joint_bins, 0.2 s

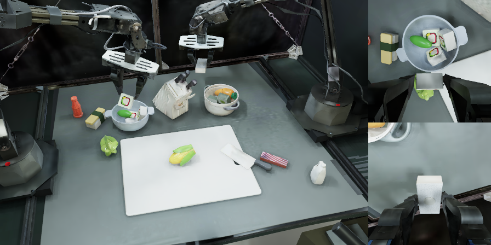R joints -38 21 2 -18 63 85, 322 -144 86, 26 -13 -96, 41 91 -2, 35. L joints 16 6 12 7 79 -49, 112 144 148, 8 15 -99, -45 -88 -17, 37. Camera -673 174 708, 73 -18 -66, -24 -97 0

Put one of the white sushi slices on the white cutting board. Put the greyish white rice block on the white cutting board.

133 119 132 129 134 128 98 118 130 131 128 124 120 99
